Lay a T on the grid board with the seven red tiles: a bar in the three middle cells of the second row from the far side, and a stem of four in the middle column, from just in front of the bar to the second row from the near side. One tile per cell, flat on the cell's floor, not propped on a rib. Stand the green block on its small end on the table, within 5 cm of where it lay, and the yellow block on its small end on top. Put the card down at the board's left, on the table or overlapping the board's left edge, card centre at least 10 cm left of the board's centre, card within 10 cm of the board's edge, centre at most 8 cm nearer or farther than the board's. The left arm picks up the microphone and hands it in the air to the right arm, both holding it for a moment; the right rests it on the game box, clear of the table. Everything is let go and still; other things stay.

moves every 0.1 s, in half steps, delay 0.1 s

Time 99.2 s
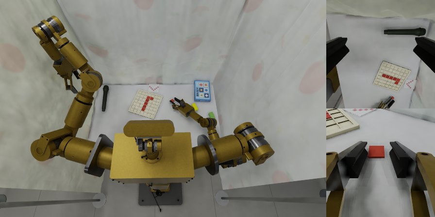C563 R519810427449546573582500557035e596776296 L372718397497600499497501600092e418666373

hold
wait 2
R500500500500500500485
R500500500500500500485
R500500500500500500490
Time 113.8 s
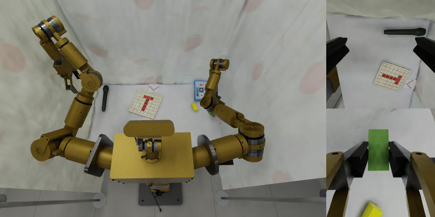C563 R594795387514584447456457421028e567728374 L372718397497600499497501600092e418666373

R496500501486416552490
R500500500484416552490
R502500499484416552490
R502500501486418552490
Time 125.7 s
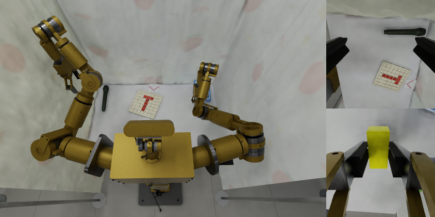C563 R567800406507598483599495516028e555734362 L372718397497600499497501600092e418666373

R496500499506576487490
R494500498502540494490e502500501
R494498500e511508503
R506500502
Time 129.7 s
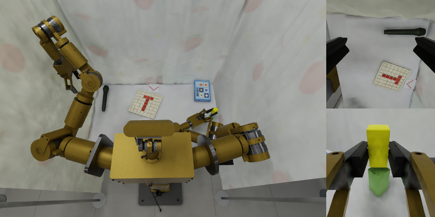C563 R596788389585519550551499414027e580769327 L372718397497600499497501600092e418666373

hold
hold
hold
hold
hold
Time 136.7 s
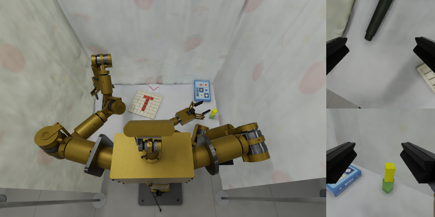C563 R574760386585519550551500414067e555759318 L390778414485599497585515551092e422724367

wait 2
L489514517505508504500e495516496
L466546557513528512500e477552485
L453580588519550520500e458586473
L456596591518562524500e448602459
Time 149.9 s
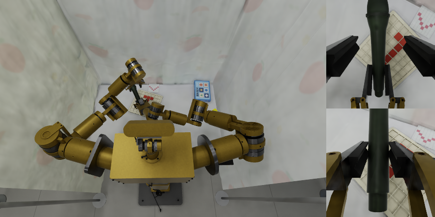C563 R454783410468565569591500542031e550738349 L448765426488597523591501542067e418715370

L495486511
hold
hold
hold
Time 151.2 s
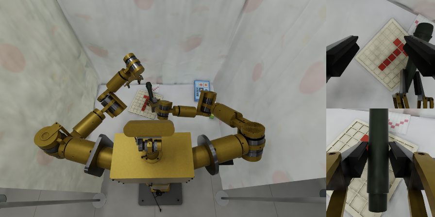C563 R482791419480567571598508521031e567734366 L446761429488596524591501542067e418711372

R688528548499534496490e592454561
R700524543499536496490e597450554
R709518534498536493490e595448545
R710510525498538491490e590448535
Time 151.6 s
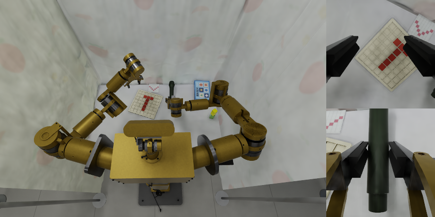C563 R522798426500570571600506494031e586725378 L446761429488596524591501542067e418711372

R698502516500536492490e580450526
R677494507502532492490e572454517
R652490502502528492490e559462512
R611490498502522494490e544472507
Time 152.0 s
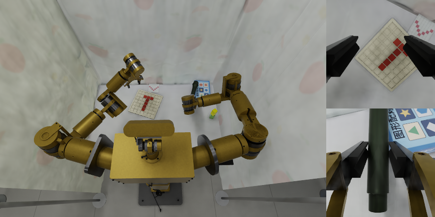C563 R562799427522570568595501468031e602715383 L446761429488596524591501542067e418711372

R563494498501512496490e524484503
R523496501e510494501
R506498500
hold
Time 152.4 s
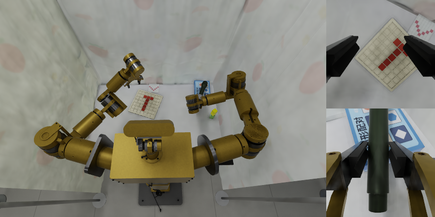C563 R573798427529569567592499461031e607712384 L446761429488596524591501542067e418711372

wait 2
R500502500
R500504500
R500506500498500501490
R500504500
R502502501
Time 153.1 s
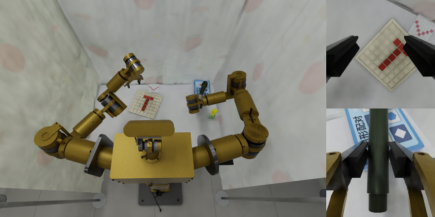C563 R574799426529569566592499461031e608712384 L446761429488596524591501542067e418711372

R500504500
R500506500
hold
R500504500
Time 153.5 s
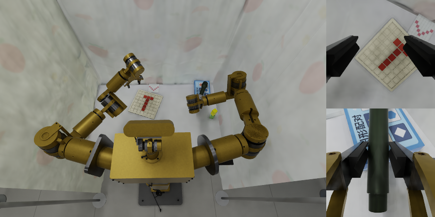C563 R574799426529570566592500461031e608712384 L446761429488596524591501542067e418711372

hold
R500504500
hold
R500504500
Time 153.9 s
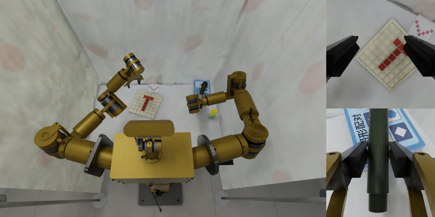C563 R574800427529570566592500460031e608713384 L446761429488596524591501542067e418711372

hold
R500504500
R498504499
hold
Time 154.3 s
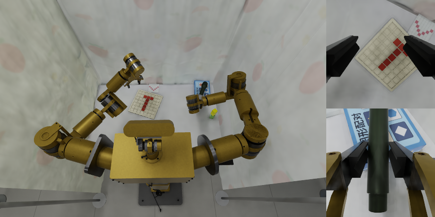C563 R574801427529570566592500460031e608713384 L446761429488596524591501542067e418711372

R500504500
hold
R500500500
hold
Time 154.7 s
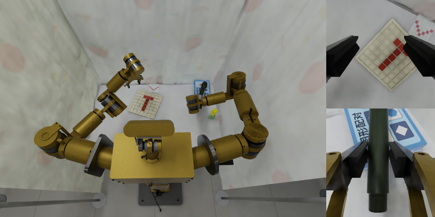C563 R574801427529569566592500461031e608713383 L446761429488596524591501542067e418711372

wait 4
R500500500500500500538
R500500500500500500538
R500500500500500500529
R500500500500500500510
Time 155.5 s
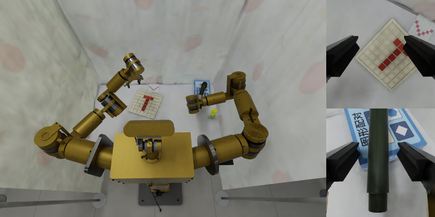C563 R574801427529569566592500461062e608713384 L446761429488596524591501542067e418711372

hold
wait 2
R500474500
R502448501
R490432497
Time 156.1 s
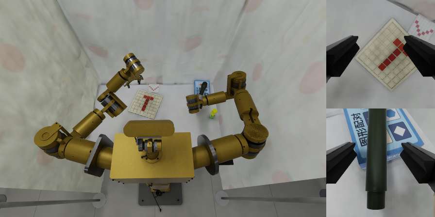C563 R574798426529570565592499460067e607712384 L446761429488596524591501542067e418711372

R484428489
R472432481
R466438475
R475466484
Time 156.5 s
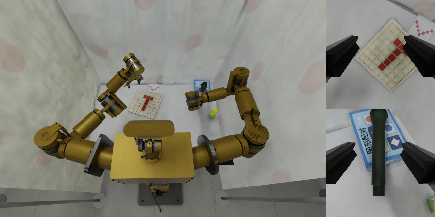C563 R571784423530570565592499460067e605705385 L446761429488596524591501542067e418711372

R489490497
hold
hold
L503504505e500502500
L509518517504504501500e499510498
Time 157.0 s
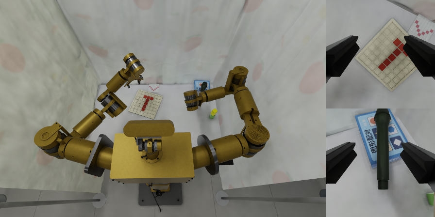C563 R569781421529570566592499460067e602703386 L446761429488597523591501542067e418711372

L517536534510508501500e495520496
L525554549514510502500e493528494
L528568561515512505500e494532492
L529578565515516505500e495536490
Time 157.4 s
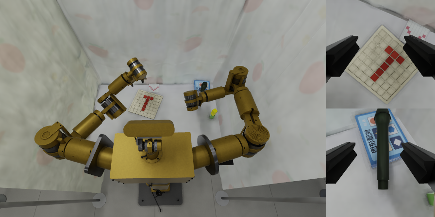C563 R569781421529570566592499460067e602703386 L452769439490594533593497536067e417715371

L531586564517520505500e491542487
L534592560519524506500e489544486
L534594554517526507500e490544484
L531594543514526508500e495540482
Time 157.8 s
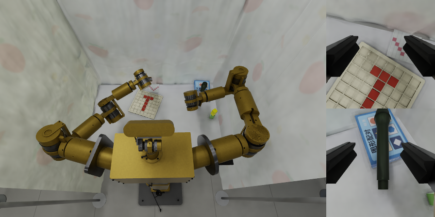C563 R568781421529570566592499460067e602703386 L461787453495588547598495519067e415723369

L532586533515526507500e493538481
L529578521513524506500e493536483
L524568511508520507500e496528486
L517552505505516506500e499518489
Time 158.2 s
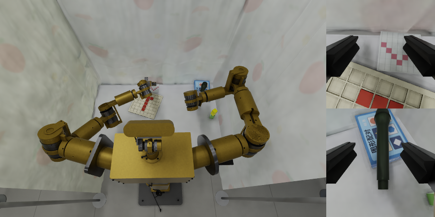C563 R568781421529570566592499460067e602703386 L469803460501582557600498500067e413731365

L508530502503510503500e498512493
L502512501e497506497
hold
hold
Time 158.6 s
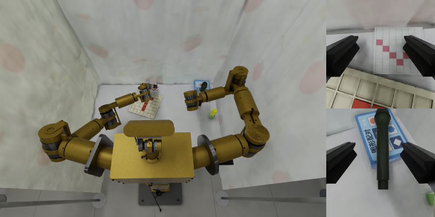C563 R568781421529570566592499460067e602703386 L471809461503581559600500494067e413733364

hold
hold
L498502499500500500473
L498504499500500500473
L498504501500500500483
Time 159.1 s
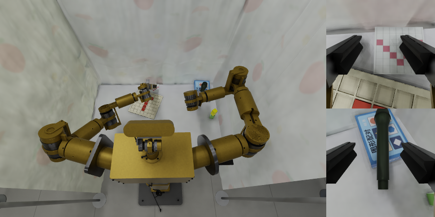C563 R568781421529570566592499460067e602703386 L471809461503581558600500493049e413733364

L499504502
L498504499
L498504499e493492508
L500506500e493490510
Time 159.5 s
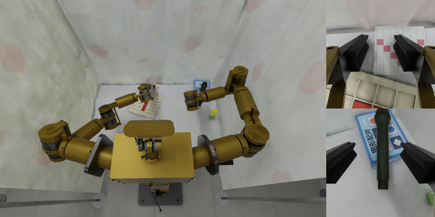C563 R568781421529570566592499460067e602703386 L471810461504581558600500493039e413733364

L494500507
L497502503
L498502499
L498504499
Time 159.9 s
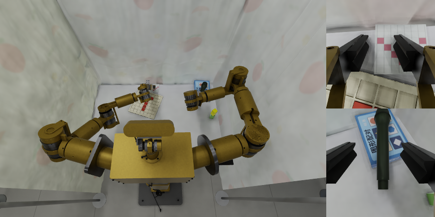C563 R568781421529570566592499460067e602703386 L470811461504581558600501493039e412732365

L498504501
L498504499
L501504498e496492507
L500506500e495490509
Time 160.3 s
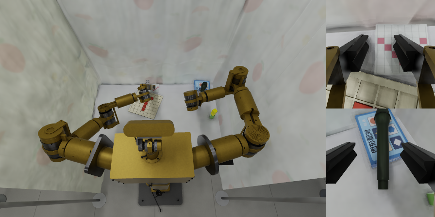C563 R568781421529570566592499460067e602703386 L470811461504581558600500494039e412732365

L500500500
L500500500
hold
hold
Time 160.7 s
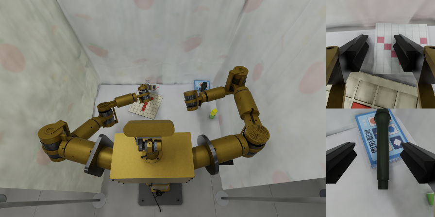C563 R568781421529570566592499460067e602703386 L470811461504581559600500493040e411731366

L500500500500500500460
L500500500500500500460
L498500499500500500474
L499504498500500500491
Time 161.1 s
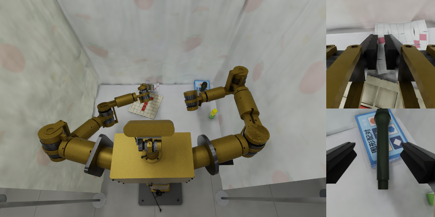C563 R568781421529570566592499460067e602703386 L470811462503581559600500494009e411731366

L498504499500500500493
L501502498498500499493
L501502498498500499493
L500480500
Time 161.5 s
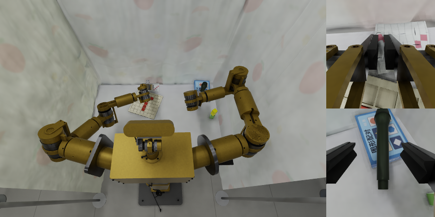C563 R568781421529570566592499460067e602703386 L470811462504581559600500493008e410731367

L498458499
L471438498
L443424502
L429422506
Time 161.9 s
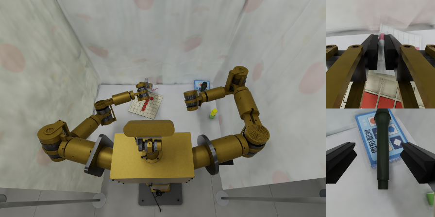C563 R568781421529570566592499460067e602703386 L467802460504582558600501493008e405729370

L429422506
L429420506
L429420506
L458452506
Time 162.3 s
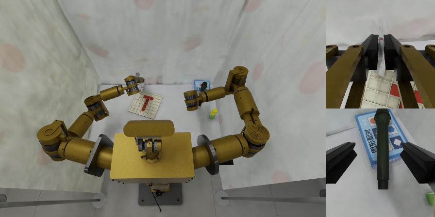C563 R568781421529570566592499460067e602703386 L452786460503582558600501493008e391727375

L488486505
hold
hold
hold
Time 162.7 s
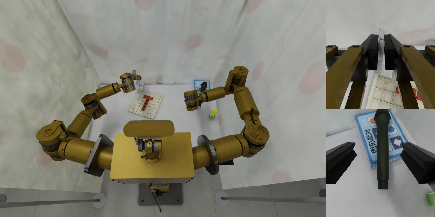C563 R568781421529570566592499460067e602703386 L449781461504581558600500493008e388725376

hold
hold
hold
hold
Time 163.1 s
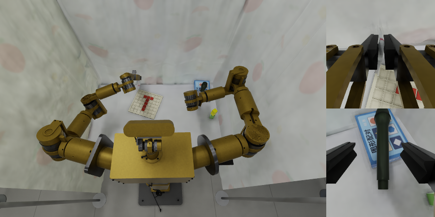C563 R568781421529570566592499460067e602703386 L449781461504581558600500493008e388725376

hold
hold
hold
hold
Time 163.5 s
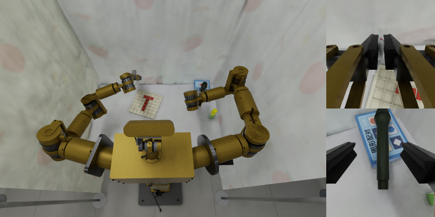C563 R568781421529570566592499460067e602703386 L449781461504581558600500493008e388725376

hold
hold
hold
hold
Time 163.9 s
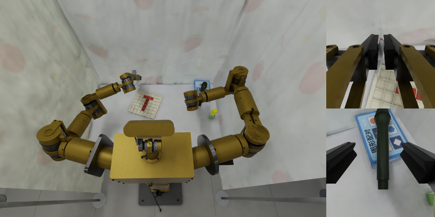C563 R568781421529570566592499460067e602703386 L449781461504581558600500493008e388725376

hold
hold
hold
hold
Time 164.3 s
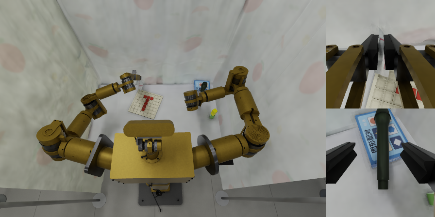C563 R568781421529570566592499460067e602703386 L449781461504581558600500493008e388725376

hold
hold
hold
hold
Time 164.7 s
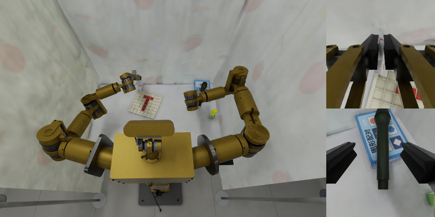C563 R568781421529570566592499460067e602703386 L449781461504581558600500493008e388725376

hold
hold
hold
hold
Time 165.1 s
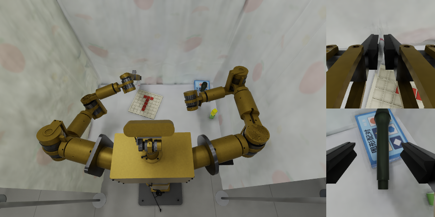C563 R568781421529570566592499460067e602703386 L449781461504581558600500493008e388725376

hold
hold
hold
hold
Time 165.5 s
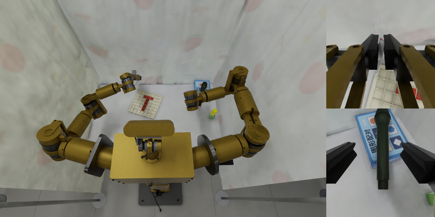C563 R568781421529570566592499460067e602703386 L449781461504581558600500493007e387725376

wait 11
L501502498e501504498
L497506491498506501494e498514493
L493512481495510503494e493528488
L487518473493512502494e493540481
L477526466489516501494e489552474
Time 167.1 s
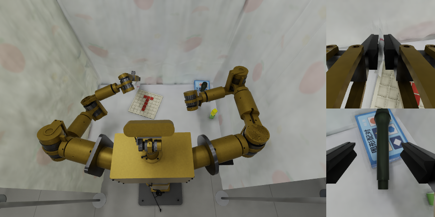C563 R568781421529570566592499460067e602703386 L446783459505582556599502488007e386729374

L464534460487516500494e487560467
L450540458487514500494e487564461
L437548454487512500494e488566457
L425556450485510502494e488566450
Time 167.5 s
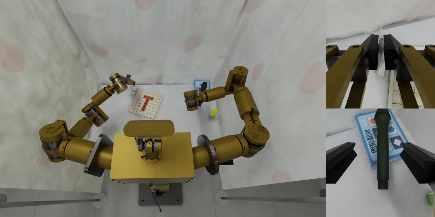C563 R568781421529570566592499460067e602703386 L436789451509587549597503475007e383741368

L418564446483508501494e490560449
L416564446484506499494e488556448
L419562444485504500494e490550451
L428554447487502500494e492540458
